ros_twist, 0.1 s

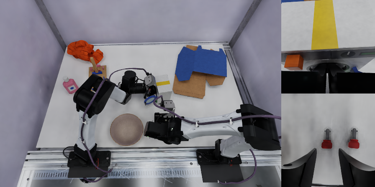R 147 -48 55, 70 2 -72, 1 -100 -2, 40. L 340 -43 56, 11 -98 -19, -99 -11 -3, 0. Camera -137 47 855, 50 1 -86, -1 -100 -2

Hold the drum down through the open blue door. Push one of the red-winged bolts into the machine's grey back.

right_twist: {linear: {x: 0.004, y: 0.005, z: -0.010}, angular: {x: -0.02, y: 0.00, z: -0.03}}
right_gripper: {position: 0.040}
left_twist: {linear: {x: 0.000, y: 0.000, z: 0.000}, angular: {x: 0.00, y: 0.00, z: 0.00}}
left_gripper: {position: 0.000}
